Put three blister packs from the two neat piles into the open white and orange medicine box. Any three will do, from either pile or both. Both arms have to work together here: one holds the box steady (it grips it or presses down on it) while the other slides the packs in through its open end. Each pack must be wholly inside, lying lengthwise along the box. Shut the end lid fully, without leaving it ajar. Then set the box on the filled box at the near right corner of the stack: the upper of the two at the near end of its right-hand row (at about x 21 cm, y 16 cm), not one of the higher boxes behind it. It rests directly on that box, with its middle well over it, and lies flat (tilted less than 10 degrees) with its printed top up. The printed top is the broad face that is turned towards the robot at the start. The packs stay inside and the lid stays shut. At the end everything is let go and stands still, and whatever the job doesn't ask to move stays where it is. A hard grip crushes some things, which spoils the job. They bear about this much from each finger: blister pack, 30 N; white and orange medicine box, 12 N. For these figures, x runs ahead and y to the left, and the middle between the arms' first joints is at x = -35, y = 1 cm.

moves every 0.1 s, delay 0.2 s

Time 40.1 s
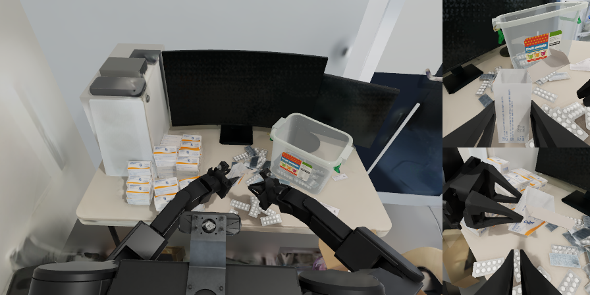C543 R526695405432539563567496574007e609664317 L514694419572523565563517424039e426689331

L498512499
L497512500
L498511499
L498507499
L499503500
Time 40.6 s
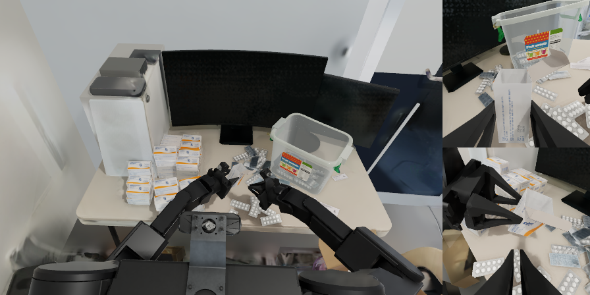C543 R526695405432539563567496574007e609664317 L514696419571525565563517425039e426689331

hold
hold
hold
hold
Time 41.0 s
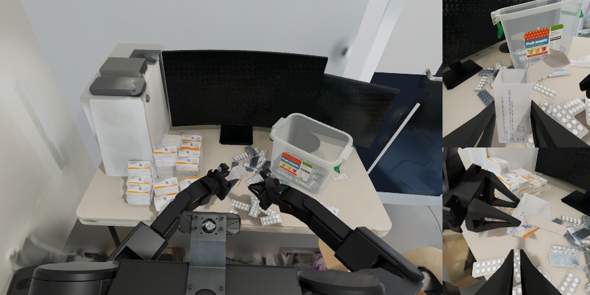C543 R526695405432539563567496574007e609664317 L513697419571526565564516425039e426689331

R499504501497498496540 L490489501
R498509502494496492540 L479478502
R498509506494496491528 L469468503
R498511507494496490509 L465462504504499499500
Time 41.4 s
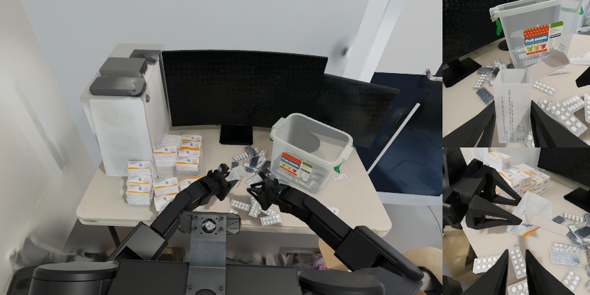C543 R526697404433544560565496576030e609663318 L512698419571529564563515424039e425689331

R499509505495497492500 L476467503505500499500
R499509505495497492500 L478466502504501499500
R499512504493496490500 L475464501503501499500
R498509505494497492500 L474464504505499499500
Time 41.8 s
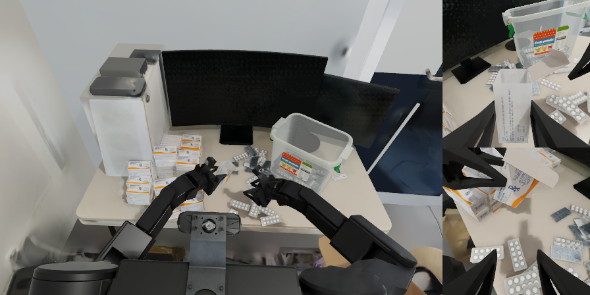C543 R525701406436557552559494580047e607661324 L502691419571529565564514424039e418687330

R497510506494496491500 L476467503505500499500
R498516505492495488500 L481471500503501499500
R497519508492495487500 L485476502503500500500
R497520508492495487500 L492480503504500500500
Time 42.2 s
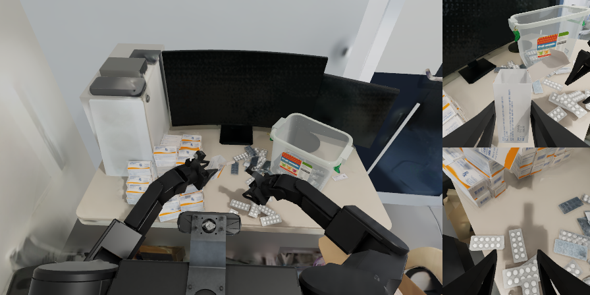C543 R525706407442571541553494585047e603658331 L493684420571528565563514424039e412685329

R498525507492495486500 L500484500503501499500
R498527507492495486500 L501485500503501499500
R499518506495498492500 L501486500503501499500
R500516506496499493500 L501486500503501499500
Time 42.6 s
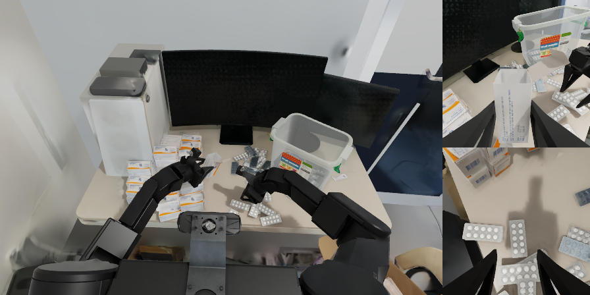C543 R523714409454585526544496590047e596655340 L490682420570528565564515425039e410684329

R503517503496498492500 L500489500
R500517505496498492500 L499493501
R498513503496498494500 L498498500
R501509504498500496500 L499498500
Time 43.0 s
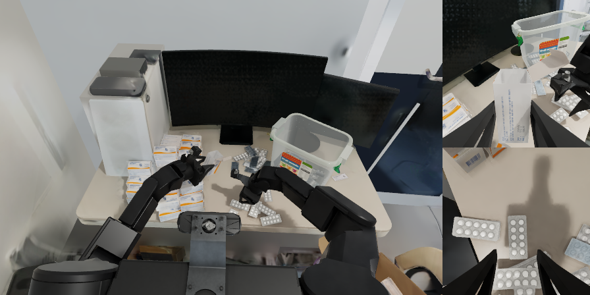C543 R522721411462591519540498592047e589654346 L491679420571527565563516424039e410684330

R503508503499500497500
R503509501498499496500
R500509502498499496500
R498507503498499496500
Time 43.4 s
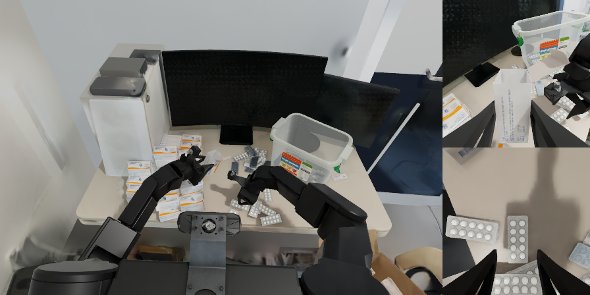C543 R522724411467593515538499593047e584654349 L491679420571526565563516424039e409684330

R500507502498499496500
R501505502e493503501
R502504501
hold
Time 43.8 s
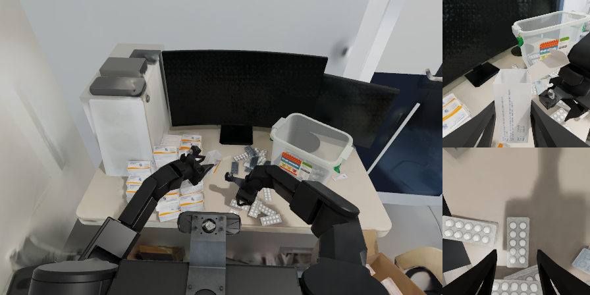C543 R521727412471595511535500593047e580653351 L491679420571526565563516424039e409684330

hold
hold
hold
R500502498
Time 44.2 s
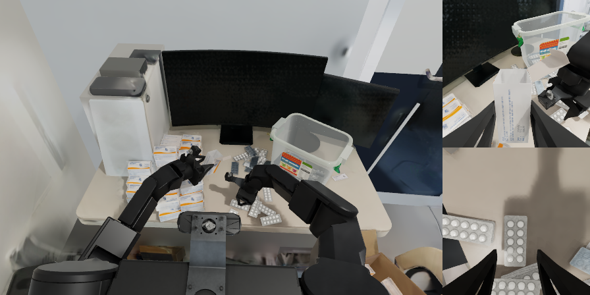C543 R522727413472595511536499593047e580653352 L491679420571526565563516424039e409684330

R500503497
R500503497
R500502498
hold
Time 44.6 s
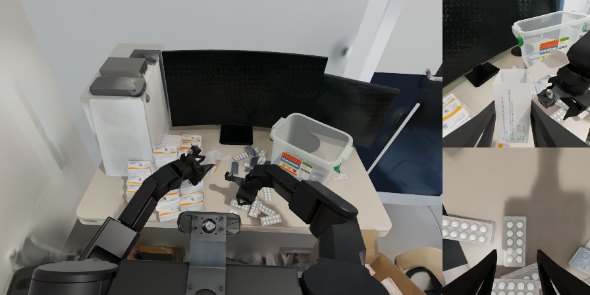C543 R521727413472595512536499593047e580654352 L491679420571526565563516424039e409684330

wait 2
R501506498
R502512497
R502513495
R503513496
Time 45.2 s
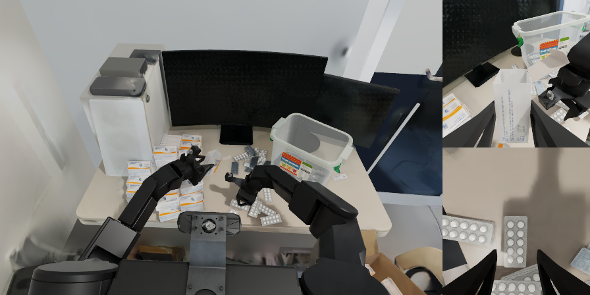C543 R521728413472595512536499593047e580654351 L491679420571526565563516424039e409684330

R501511498
R501511499
R502512497
R502512496
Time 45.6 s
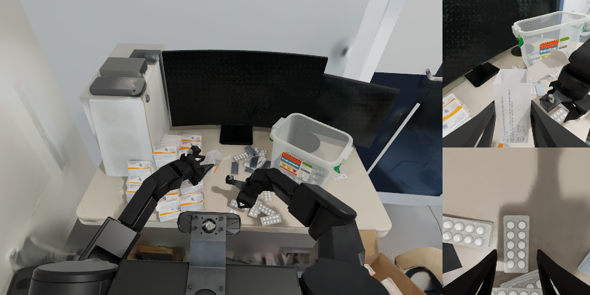C543 R522731412471595512536499593047e579656351 L491679420571526565563516424039e409684330

R502511497
R501509497
R501507498
R502505497
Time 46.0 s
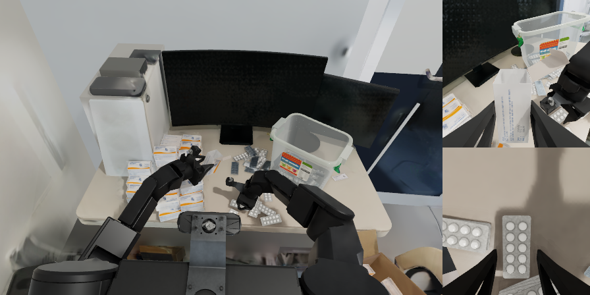C543 R522734412471595512537499593047e578656351 L491679420571526565563516424039e409684330

R502505497
R502504497
R501504497
R501503498
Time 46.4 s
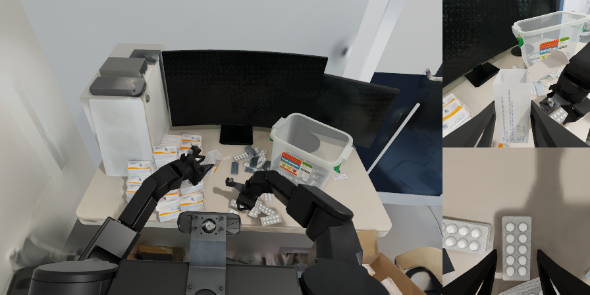C543 R522735412471595512536499593047e577656351 L491679420571526565563516424039e409684330

R501502499
hold
hold
hold
hold
R501502499
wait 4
R501502499499500500495
R501502499499500500495
R502502500499501500492
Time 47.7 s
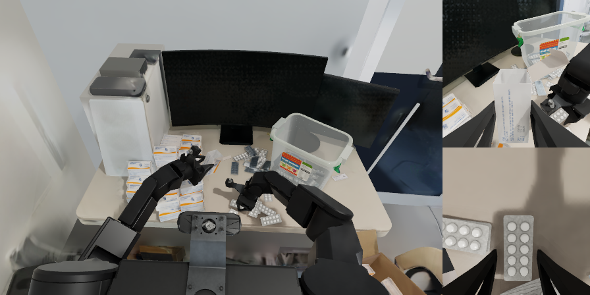C543 R522735412471595512536499593046e577657351 L491679420571526565563516424039e409684330

R501501500500501500492
R501502500500501500492
R501501499499500500495
hold
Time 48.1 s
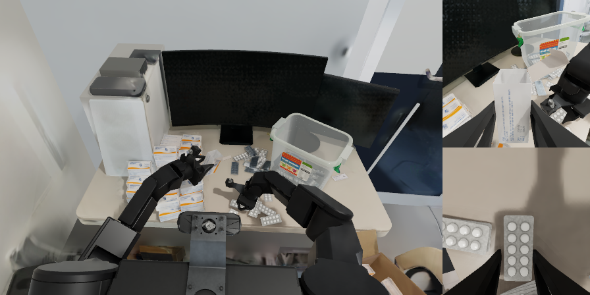C543 R522735412471595511536500593036e577656351 L491679420571526565563516424039e409684330

hold
hold
hold
R501501500500500499495
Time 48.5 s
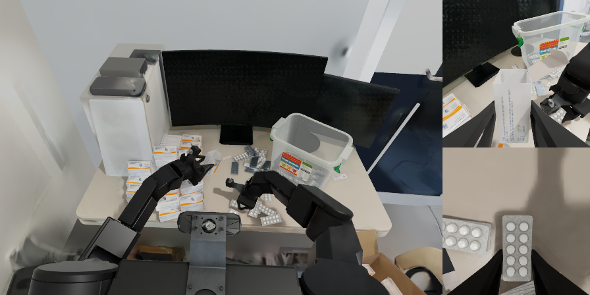C543 R522735412471595511536500593033e577656351 L491679420571526565563516424039e409684330

R501502499500500499495
R501501499500500499495
R501501499500500500506
hold
R501491501
R501481503500501500500
R508471504
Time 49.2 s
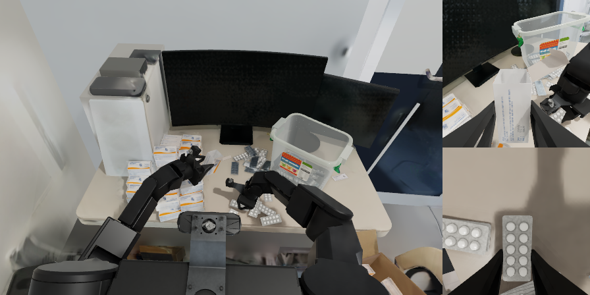C543 R522735412471595511537500593033e578656351 L491679420571526565563516424039e409684330

R512461507503501503500
R529467508504503502500
R538474509504503502500
R533479507503502502500
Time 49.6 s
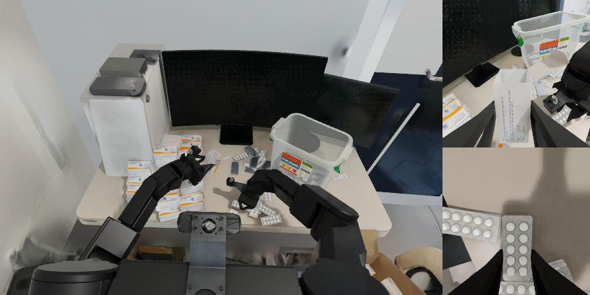C543 R525731409473596508537503593033e581655350 L491679420571526565563516424039e409684330

R532482508503503502500
R532482507504503503500
R533484507504503502500
R538486507503504501500
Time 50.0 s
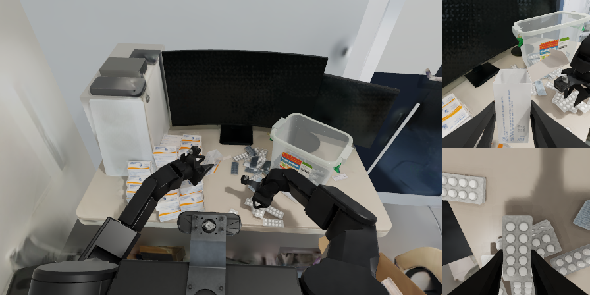C543 R538728409473596509541503591033e590653346 L491679420571526565563516424039e409684330

R537487507503503501500
R536488507503504501500e518495489
R542490508503505500500e518496488
R544494507502506500500
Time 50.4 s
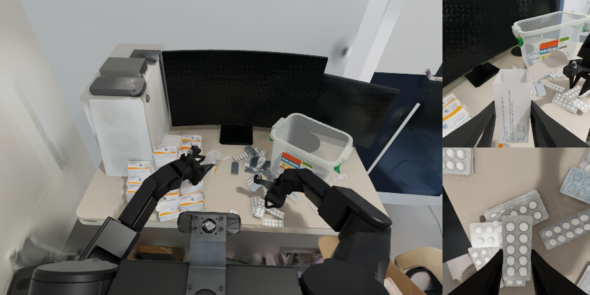C543 R549726408472595511543502590033e597651342 L491679420571526565563516424039e409684330

R542497505501505499500
R540504504501505500500
R538510504502505500500
R536512502501505499500
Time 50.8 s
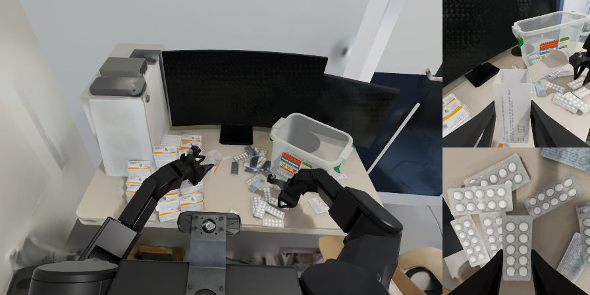C543 R562727408472595513546502589033e601650339 L491679420571526565563516424039e409684330

R526513500500504499500
R516513501
R507509501
R502505501
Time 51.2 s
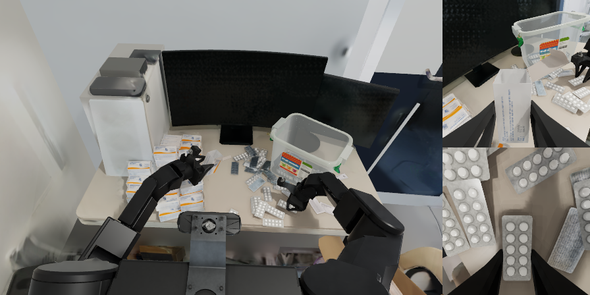C543 R571733408473595515550501587033e601650339 L491679420571526565563516424039e409684330

R496500503
R495498503
R495498503501499501520
R495498503501499501520
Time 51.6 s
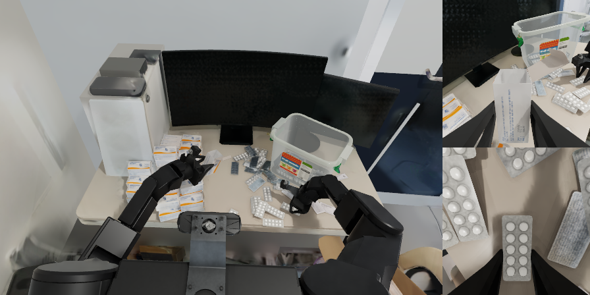C543 R574735408474595515551501586033e601650339 L491679420571526565563516424039e409684330

R496498504501499500515
R497498504
R497498504
R497498504
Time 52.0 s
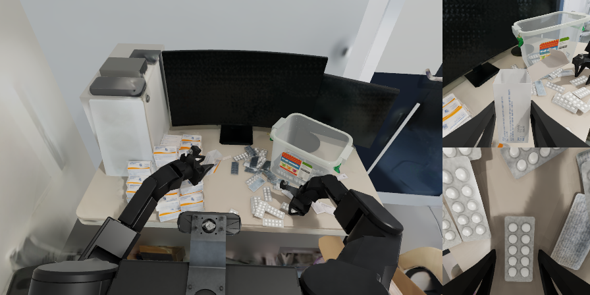C543 R573735407473595514550501587050e601650339 L491679420571526565563516424039e409684330

R497498504
R497498504
R497498504
R495484504503498501500
R493470504504497501500
R485470496507490504495
R485476490509484505495
R485484485509483504500
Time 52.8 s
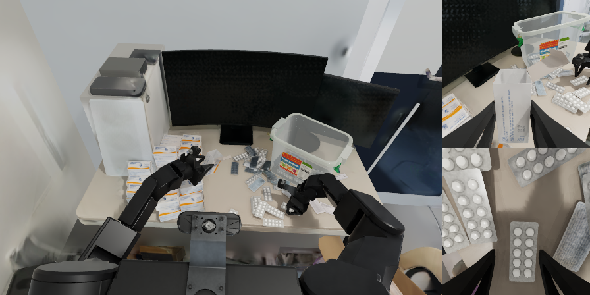C543 R571733407474596513549501587052e602650338 L491679420571526565563516424039e409684330

R482488485509483504500
R479488483508483504500
R481488484508483504500
R482489483508482504500
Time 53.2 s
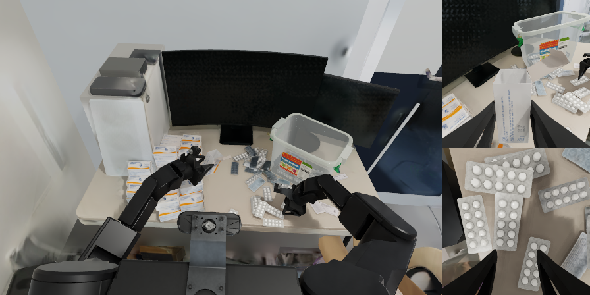C543 R563728403464592519526491596047e606649334 L491679420571526565563516424039e409684330

R484491483508483503500e509501489
R483491483508484503500e508502490
R481490484508485505500
R490487492506490503500
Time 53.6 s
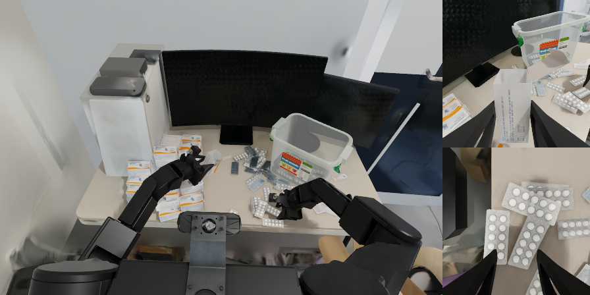C543 R555728397457588518503482598047e608649332 L491679420571526565563516424039e409684330

R493489492505492502500
R494492492506491502500
R493493490505491502500
R495494491503492501500
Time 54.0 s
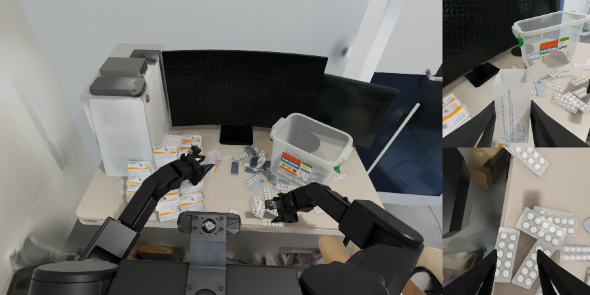C543 R549726394451585518491475596047e609650331 L491679420571526565563516424039e409684330

R497496493503494501500
R498497495503496501500
R498498495502496501500
R498500494502496501500
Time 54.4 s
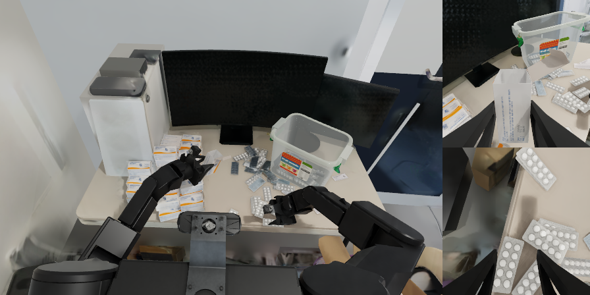C543 R546726392447583517482470594047e609650331 L491679420571526565563516424039e409684330

R497499495502496501500
R498497495
R498495497
R498494498
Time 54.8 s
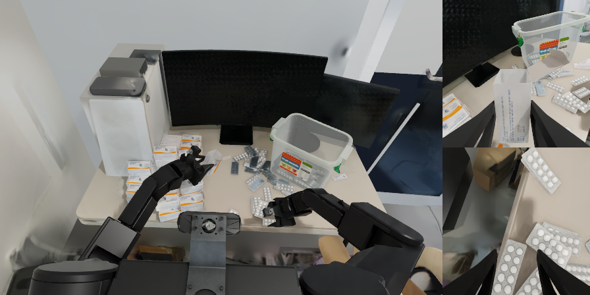C543 R545728391446583517479468592047e609650330 L491679420571526565563516424039e409684330

R498494498
R498494498
R501495499
R503497501
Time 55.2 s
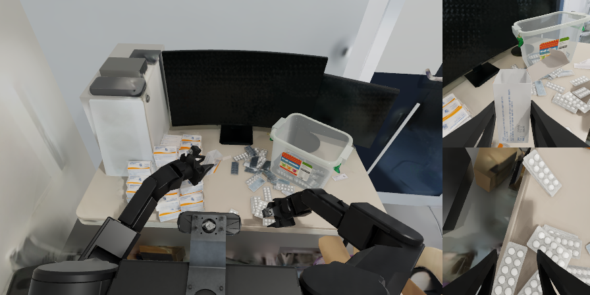C543 R544728390446582516478467592047e609650331 L491679420571526565563516424039e409684330

R504498502
R503498502
R502498502
R501498502
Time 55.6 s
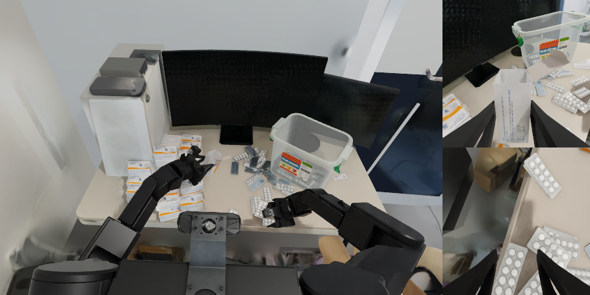C543 R544727390445582516477467592047e609650330 L491679420571526565563516424039e409684330

R500498501
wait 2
R503498504495506498500
R505497507491511497500
R504497513491513497500
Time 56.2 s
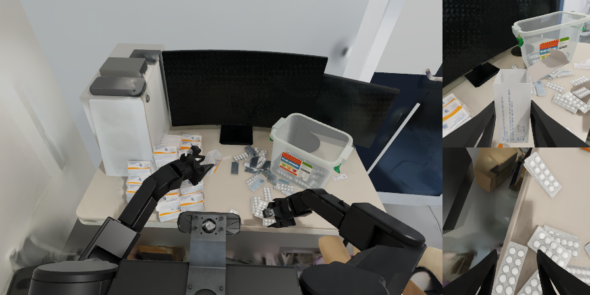C543 R544727389446583515478469593047e609650330 L491679420571526565563516424039e409684330

R505498514490514497500
R498498513490513498500
R498498514491513498500
R500502514490513498500
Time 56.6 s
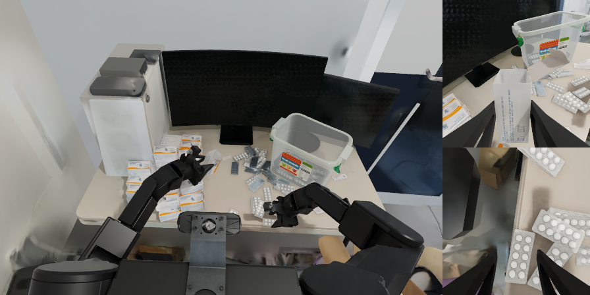C543 R548727389453588511492483598047e609650330 L491679420571526565563516424039e409684330

R500505513490513498500
R498510511494508499500
R495511507498503500500
R496512505
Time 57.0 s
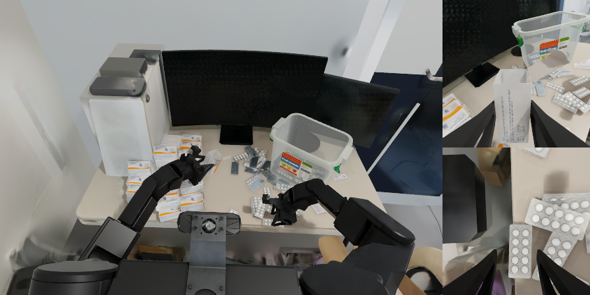C543 R550728391458591505510499600047e606652333 L491679420571526565563516424039e409684330

R494512502
R493512501
R494509500
R494511499
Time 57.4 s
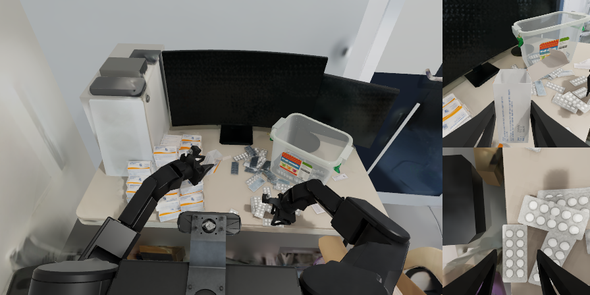C543 R550731393458591506512499599047e604653334 L491679420571526565563516424039e409684330

R494513499
R494513498
R494512496
R495512496
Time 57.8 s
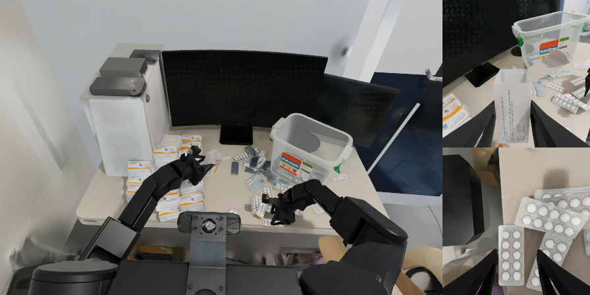C543 R550732394458591507512498599047e603653335 L491679420571526565563516424039e409684330

R495511496
R494510496
R493509496
R493509496
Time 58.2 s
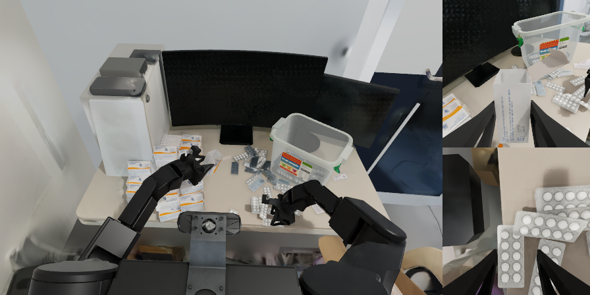C543 R550733394458591507512498599047e603654335 L491679420571526565563516424039e409684330

R495506497
R499503499
hold
hold
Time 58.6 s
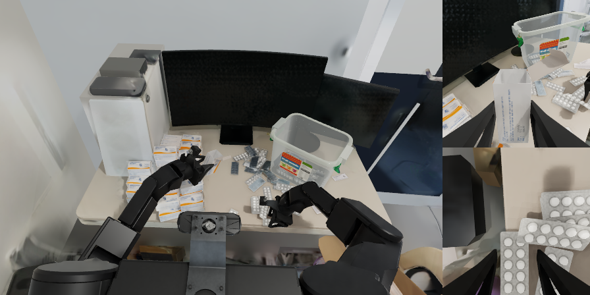C543 R549735393458591505512500599047e601655336 L491679420571526565563516424039e409684330

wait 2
R500500499500500500495
R500500500500500500495
R500500499500500500492
R500500499500500500492
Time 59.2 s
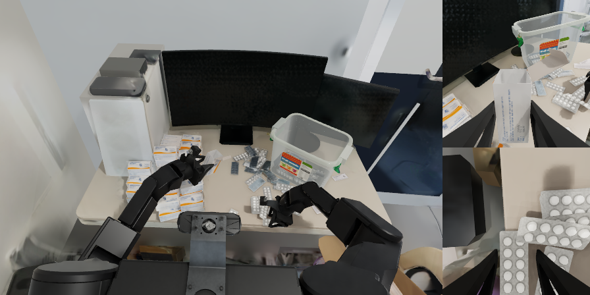C543 R549735393458591505512500599043e601655336 L491679420571526565563516424039e409684330

R500500499500500500492
hold
hold
hold
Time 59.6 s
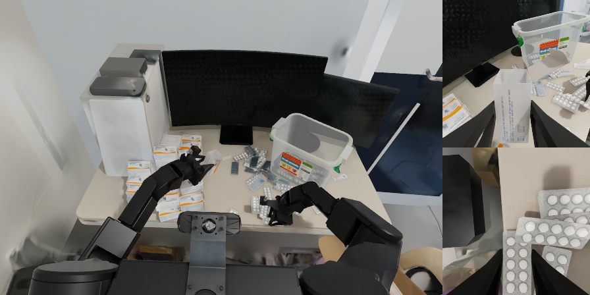C543 R549735394458591506513500599034e601655336 L491679420571526565563516424039e409684330

hold
R500500499499500500495
R501500499499500500495
R500500499500500500495
R500500500500500500506
hold
